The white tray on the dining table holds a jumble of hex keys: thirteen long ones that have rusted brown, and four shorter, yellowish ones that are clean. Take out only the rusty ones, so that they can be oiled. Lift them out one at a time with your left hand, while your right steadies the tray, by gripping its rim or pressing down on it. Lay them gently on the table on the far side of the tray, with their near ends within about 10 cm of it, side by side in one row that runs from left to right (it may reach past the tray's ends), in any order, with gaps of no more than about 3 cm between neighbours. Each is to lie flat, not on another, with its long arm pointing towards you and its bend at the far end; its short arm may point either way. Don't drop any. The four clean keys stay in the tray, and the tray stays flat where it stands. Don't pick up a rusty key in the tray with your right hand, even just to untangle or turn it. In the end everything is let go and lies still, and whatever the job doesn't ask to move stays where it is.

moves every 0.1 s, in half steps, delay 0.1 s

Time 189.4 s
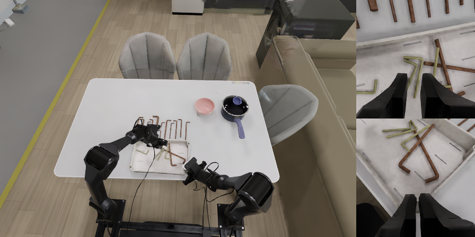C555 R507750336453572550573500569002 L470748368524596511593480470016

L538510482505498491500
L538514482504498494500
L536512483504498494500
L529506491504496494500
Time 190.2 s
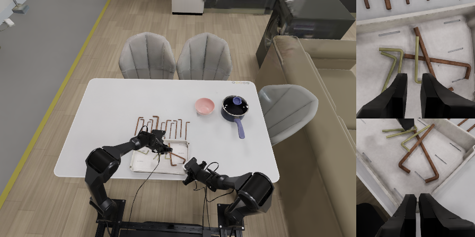C555 R507750336453572550573500569002 L477750362527595513593478469016

L511524504
L509526505
L508520503
L509516505
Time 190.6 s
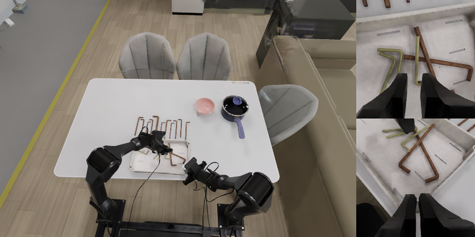C555 R507750336453572550573500569002 L477752362528595514593477470016

L509512505
L509512505
L507510506
L507510506
L506508504
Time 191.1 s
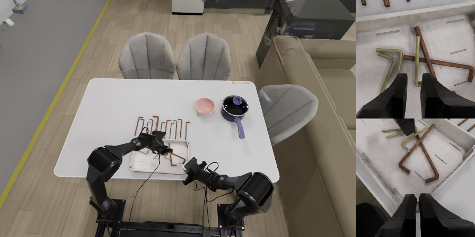C555 R507750336453572550573500569002 L477753362528595514593477470016

L505504502
hold
hold
hold
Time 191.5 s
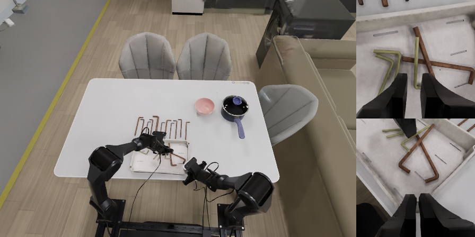C555 R507750336453572550573500569002 L478754362528595514593477470016

hold
L504508503
L506514504
L507516506
L506510504
L506508504
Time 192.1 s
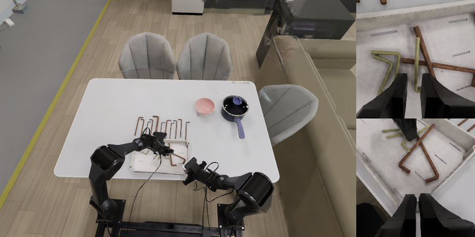C555 R507750336453572550573500569002 L478757362528595514593477470016

L507508506
L507510506
L507508506
L507506506
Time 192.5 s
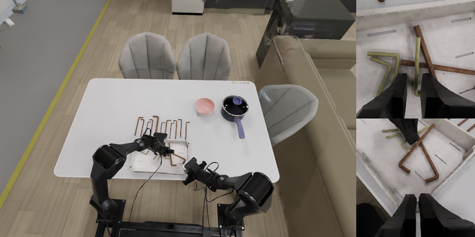C555 R507750336453572550573500569002 L479759363528595514593477471016

L505504506
L504504503
L501504502
L501504502
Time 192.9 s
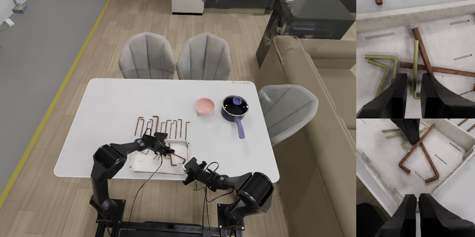C555 R507750336453572550573500569002 L480759363529595514593476470016

hold
hold
hold
hold
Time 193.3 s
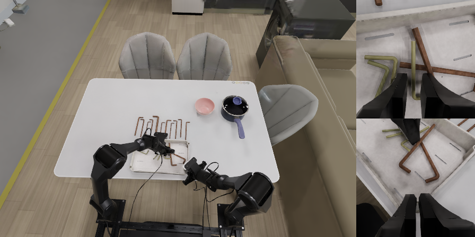C555 R507750336453572550573500569002 L480759363529595514592476470016

hold
L500482500504508503500
L499462498504514505500
L499462498509528509500
L499464498512540512500
L499468498515546513500
L499470498515548513500
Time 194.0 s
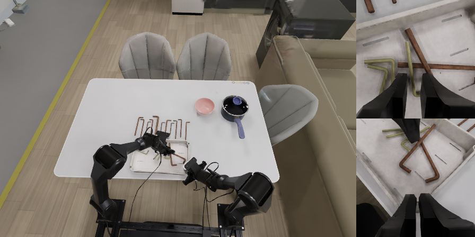C555 R507750336453572550573500569002 L480757363526596513588482456016

L499470498515548513500
L498470501515548513500
L498470501514548511500
L498472501514548511500
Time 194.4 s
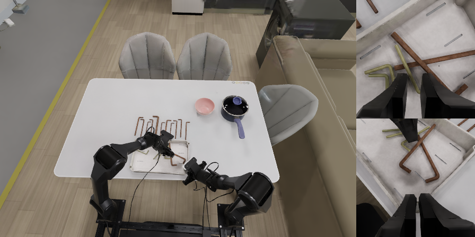C555 R507750336453572550573500569002 L480756363524596513575490434016

L497472499514550511500
L499472498515550513500
L499472498515550513500
L499472498514548511500
